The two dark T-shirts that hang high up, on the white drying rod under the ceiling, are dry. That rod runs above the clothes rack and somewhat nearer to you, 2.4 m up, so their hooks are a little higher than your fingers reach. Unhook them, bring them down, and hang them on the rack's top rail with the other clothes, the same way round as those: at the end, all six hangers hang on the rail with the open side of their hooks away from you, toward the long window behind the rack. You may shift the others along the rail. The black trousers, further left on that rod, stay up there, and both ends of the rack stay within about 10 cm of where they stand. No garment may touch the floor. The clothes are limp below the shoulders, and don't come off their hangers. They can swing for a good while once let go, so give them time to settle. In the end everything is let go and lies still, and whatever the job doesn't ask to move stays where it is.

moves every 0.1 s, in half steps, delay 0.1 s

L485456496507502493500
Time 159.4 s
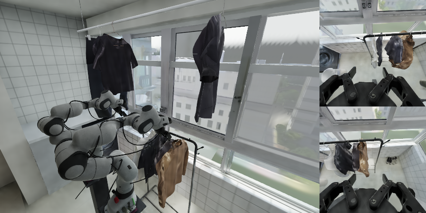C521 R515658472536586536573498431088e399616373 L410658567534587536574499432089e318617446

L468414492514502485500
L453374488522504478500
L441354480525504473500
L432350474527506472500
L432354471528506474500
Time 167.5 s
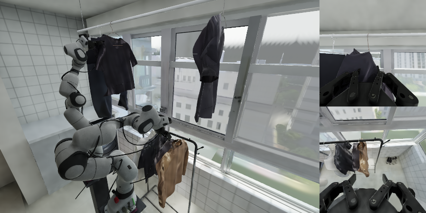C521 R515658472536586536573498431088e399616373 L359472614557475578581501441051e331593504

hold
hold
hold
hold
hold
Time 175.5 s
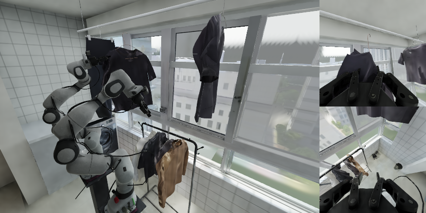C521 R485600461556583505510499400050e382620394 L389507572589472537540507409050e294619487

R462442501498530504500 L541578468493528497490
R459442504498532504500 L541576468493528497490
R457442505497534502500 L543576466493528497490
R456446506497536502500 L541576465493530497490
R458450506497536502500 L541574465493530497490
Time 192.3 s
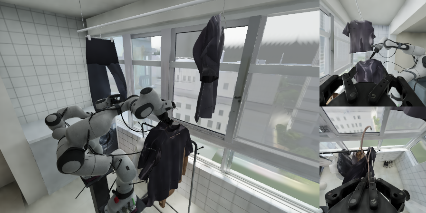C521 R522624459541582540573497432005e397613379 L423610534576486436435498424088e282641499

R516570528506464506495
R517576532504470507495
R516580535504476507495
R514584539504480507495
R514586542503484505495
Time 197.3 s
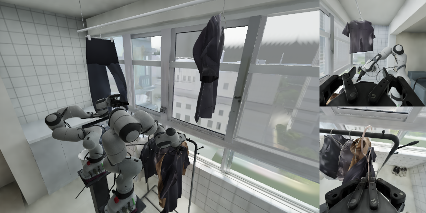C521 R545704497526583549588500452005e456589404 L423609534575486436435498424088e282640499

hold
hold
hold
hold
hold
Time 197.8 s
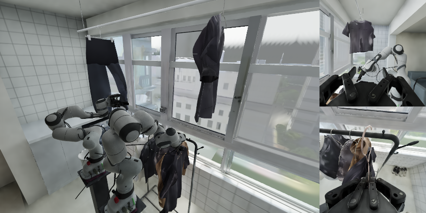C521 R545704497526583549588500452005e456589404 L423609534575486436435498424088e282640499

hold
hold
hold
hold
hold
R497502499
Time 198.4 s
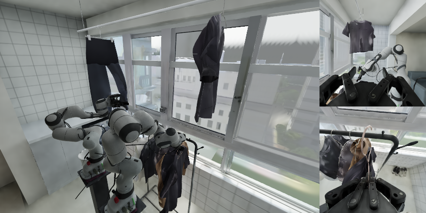C521 R545704496526583549588501452005e456589403 L423609534576486436435498424088e282640499

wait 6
R506512513
R513524523499496498495
R520532533
R530532538497496495495
R540526541496498493495
R544518543494498492495
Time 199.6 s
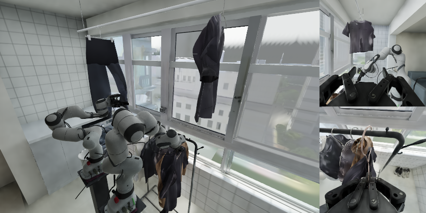C521 R545709500523583551589503454005e461590406 L423609534576486436435498424088e282640499

R548512542494498492495
R548504542496500491495
R550498541496500491495
R550494541495500489495
R550490541497500488495
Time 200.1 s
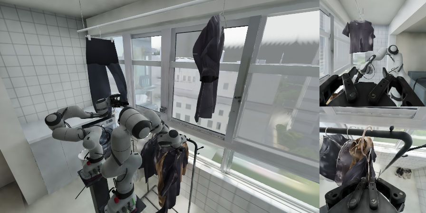C521 R548714507522583550589504455005e468591415 L423609534576486436435498424088e282640499

R547484541498500489495
R543480536499502488495
R543476531499502488495
R542474530500502490495
R541474528500502490495
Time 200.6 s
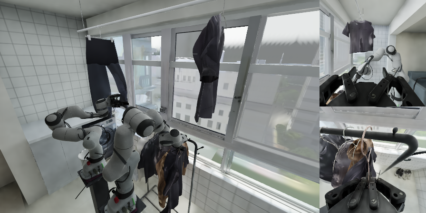C521 R551715511522584550589503455005e472592420 L423609534576486436435498424088e282640499

R540472531500502490495
R538472532500502490495
R537470530502502489495
R535468527503502491495
R535468523503502491495
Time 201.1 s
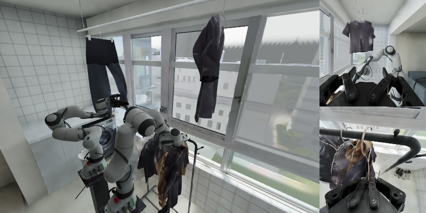C521 R552716514522584549589502455005e473593422 L423609534576486436435498424088e282640499

R534468518503502491495
R533468516502502489495
R533468516502502489495
R533466516502502489495
R527472515502500492495
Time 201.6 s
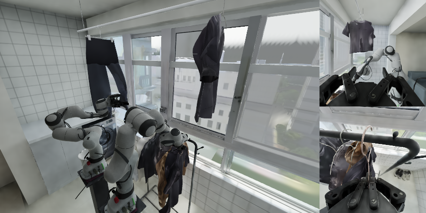C521 R554715515524583550589502455005e474593422 L423609534576486436435498424088e282640499

R518480509
R509490503
R503496498
R498500497
R497502495
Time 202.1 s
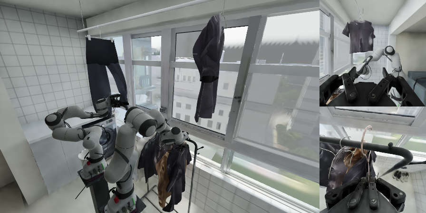C521 R557712517526582551589499455005e474593422 L423609534576486436435498424088e282640499

R498502497
R498502497
R497502495
R497502495
R497502495
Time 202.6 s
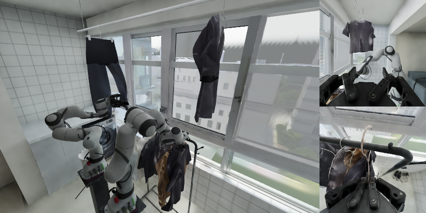C521 R557712517526582551589499455005e474593422 L423609534576486436435498424088e282640499

R498502497
R498500497
hold
hold
hold
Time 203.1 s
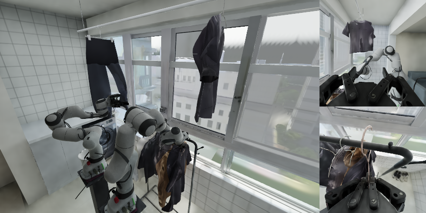C521 R556712516527582550589499455005e474593422 L423609534576486436435498424088e282640499

hold
hold
hold
hold
hold
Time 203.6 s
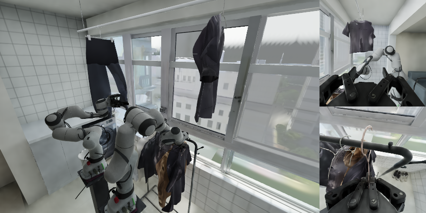C521 R556712516527582550589499455005e474593422 L423609534576486436435498424088e282640499

hold
hold
hold
hold
hold
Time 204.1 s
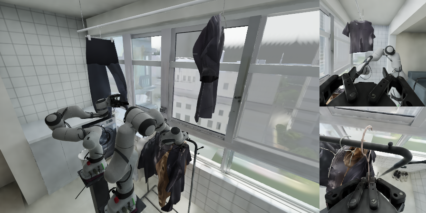C521 R556712516527582550589499455005e473593422 L423609534576486436435498424088e282640499

hold
hold
hold
hold
hold
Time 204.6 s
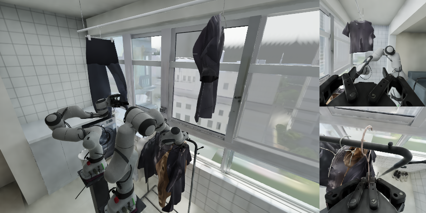C521 R556712516527582550589499455005e473593422 L423609534576486436435498424088e282640499

hold
hold
hold
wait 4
R504508509504502499495
R507516517509504499495
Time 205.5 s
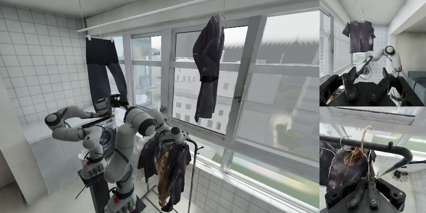C521 R556712516526583550589499455005e474593422 L423609534576486436435498424088e282640499

R511524524514504495495
R516530530515506494495
R517538532515504494495
R517542532513502494495
R516542530510500493495
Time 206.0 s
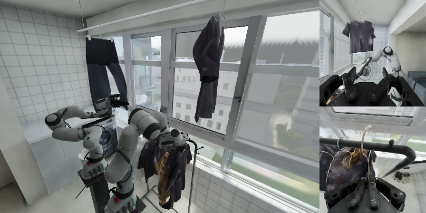C521 R557716519528579554588501452005e481597420 L423609534576486436435498424088e282640499

R518540531508500494495
R519536528507498493495
R520534525507498493495
R520534523504498492495
R521534520504500492495
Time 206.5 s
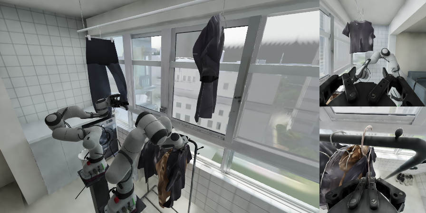C521 R558722522529577557587503452005e491603419 L423609534576486436435498424088e282640499

R517526518504500492495
R515516514503500493495
R513510513502498492540
R514504510502498492540
R513504508500498493540
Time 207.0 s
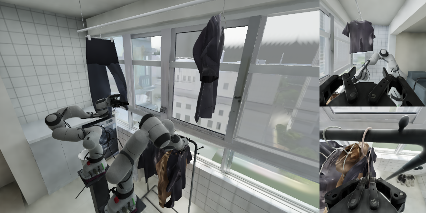C521 R559725523529576558587504451012e496606419 L423609534576486436435498424088e282640499

R507508507500498493533
R503510505499500496523
R502510503501500497513
R501508502
R502502499
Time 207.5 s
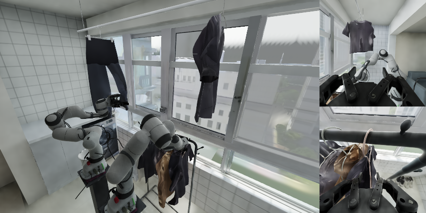C521 R560726525531575558588501452051e498608419 L423609534576486436435498424088e282640499

hold
hold
hold
hold
hold
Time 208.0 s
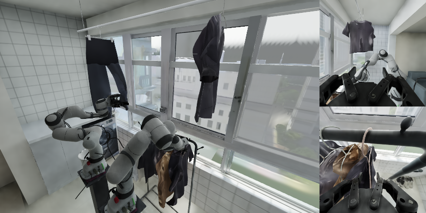C521 R560726525531575558588501452051e498608419 L423609534576486436435498424088e282640499

hold
hold
hold
R492480484
R484462470
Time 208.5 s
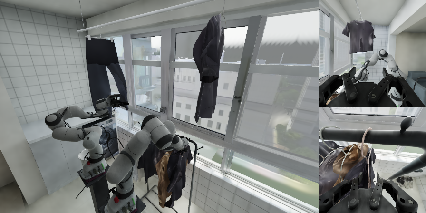C521 R560726525531575559588501452051e498608418 L423609534576486436435498424088e282640499

R474440450
R462426436
R453426430492498503500
R449432431491498504500
R449446435489500505500
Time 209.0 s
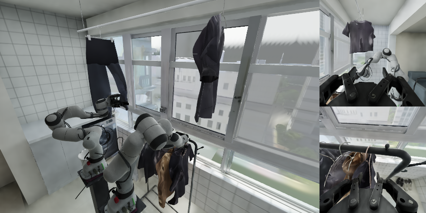C521 R559711519533571562588501452051e489602409 L423609534576486436435498424088e282640499

R453458440487500506500
R454468446488500508500
R460472452490502507500
R463472455491502508500
R462472458494500509500
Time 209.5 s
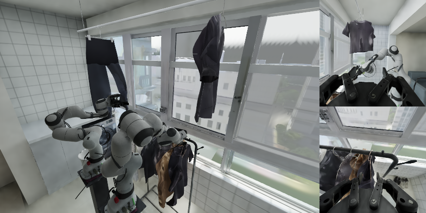C521 R553697510534572560588499452051e470593402 L423609534576486436435498424088e282640499

R469488468494500509500
R475504478497500509500
R476514490497500509500
R476516497498500511500
R477516498500500510500
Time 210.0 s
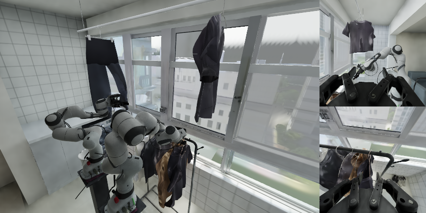C521 R551692506534574558588497452051e461591400 L423609534576486436435498424088e282640499

R480516499500500510500
R484514498498500508500
R489508498
R496502498
hold
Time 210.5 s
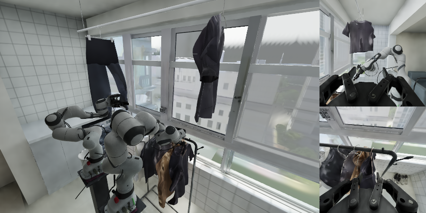C521 R549694506531575558588501452051e460590400 L423609534576486436435498424088e282640499

hold
hold
hold
hold
hold
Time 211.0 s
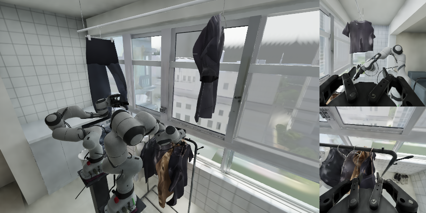C521 R549695506531576558588501452051e460590400 L423609534576486436435498424088e282640499

hold
hold
hold
hold
hold
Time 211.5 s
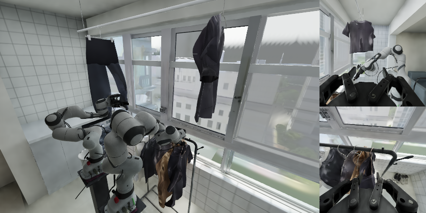C521 R549695506531576558588501452051e460590400 L423609534576486436435498424088e282640499

hold
hold
hold
hold
hold
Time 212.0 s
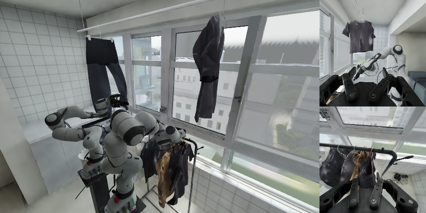C521 R549695506531576558588501452051e460590400 L423609534576486436435498424088e282640499

hold
hold
hold
hold
hold
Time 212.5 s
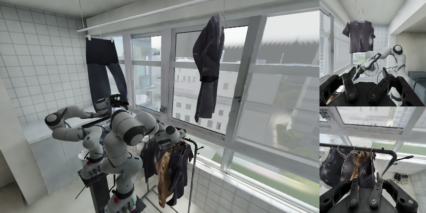C521 R549695506531576558588501452051e460590400 L423609534576486436435498424088e282640499

hold
hold
hold
hold
hold
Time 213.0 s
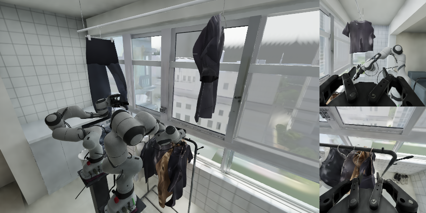C521 R549694506531576558588501452051e460590400 L423609534576486436435498424088e282640499

hold
hold
hold
hold
hold
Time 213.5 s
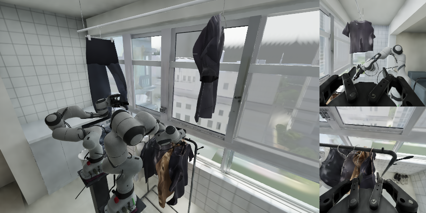C521 R549694506531575558588501452051e460590400 L423609534576486436435498424088e282640499

hold
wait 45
R487462477505502497538
R471424454510504493538
R459392431516506492535
R447376418518506490525
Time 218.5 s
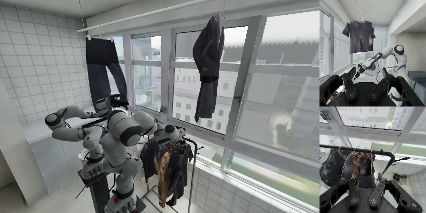C521 R548687503534573559587499451073e451592394 L423609534576486436435498424088e282640499

R440372410520506491515
R432372411520506491505
R428376411520506491500
R427380414520506491500
R431380416519506489500
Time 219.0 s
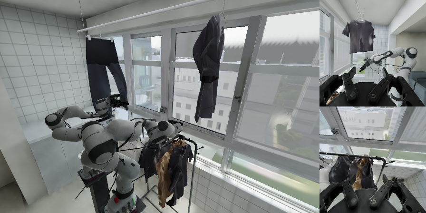C521 R542663489540565565585499448088e428600377 L423609534576486436435498424088e282640499

R435382418519506489500
R440382422519506489500
R446384423519508489500
R451384427519508489500
R457382430519508489500
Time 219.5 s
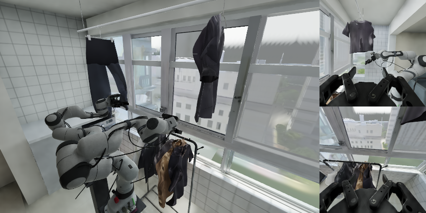C521 R533638473547553571584498445088e404619365 L423609534576486436435498424088e282640499

R464376433519506489500
R470372434519506489500
R478370435520506491500e466548499
R484372436520506491500e476534500
R489372437520506491500
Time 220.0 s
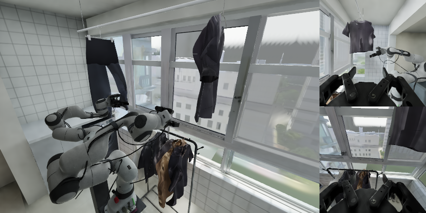C521 R527613459555538574581496442088e393634362 L423609534576486436435498424088e282640499

R494370441523506492500
R496368445523504492500
R499366445525504490500
R500364447525502490500
R500364450525500490500
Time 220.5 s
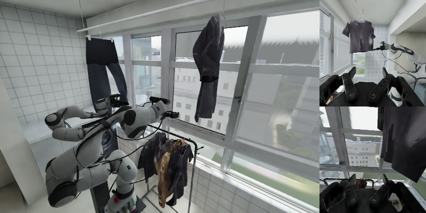C521 R525587446562522575577495437088e391638362 L423609534576486436435498424088e282640499

R502360453525500490500
R506358455525498490500
R513356458526498492500
R521354459526498492500
R530352463525498490500
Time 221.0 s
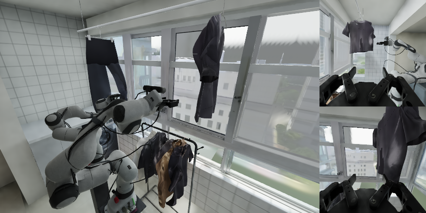C521 R522561432566505575575495434088e393637360 L423609534576486436435498424088e282640499

R539350464525498490500
R545346467525498490500
R551344468524498489500
R556342469524498489500
R561340469524498489500
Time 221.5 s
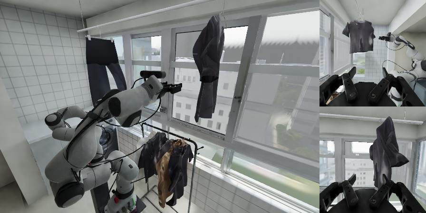C521 R524533420566488574575497434088e404630357 L423609534576486436435498424088e282640499

R568340471523498487500
R574340474523496487500
R582340478520496487500
R587340482520494487500
R591338485519494485500
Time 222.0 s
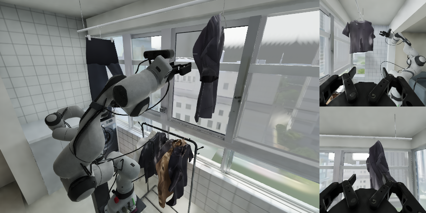C521 R531510410563475573575500434088e417621356 L423609534576486436435498424088e282640499

R572378500512496489500
R570376501512496489500
R569370499512496489500
R572354492515494487500
R555384506510494491500
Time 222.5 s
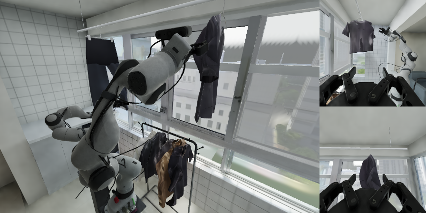C521 R542489402560463571576501436088e434611359 L423609534576486436435498424088e282640499

R537418523504494492500
R516448535499496496500
R506466534
R504476534
R505482535
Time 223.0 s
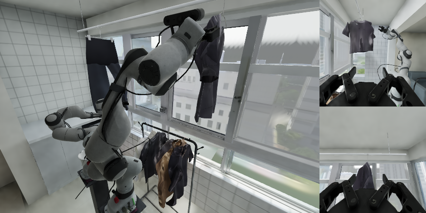C521 R547479400558459570577500437088e445605365 L423609534576486436435498424088e282640499

R507488532
R508492523
R505496511
hold
R498502494
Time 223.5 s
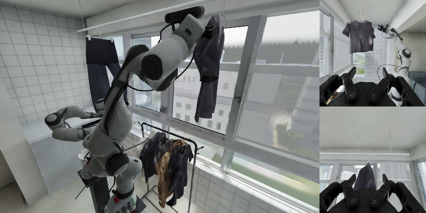C521 R548476404557460571578500437088e447603368 L423609534576486436435498424088e282640499

R498504494
R498504497
R497504499
R496504501
R496504501
R497504502
R497504502
R498504504
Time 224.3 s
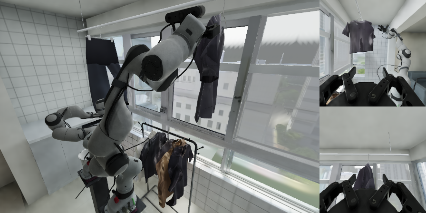C521 R549476403557459571578500437088e447603368 L423609534576486436435498424088e282640499

R498504504
R497502502
R497502502
hold
hold
hold
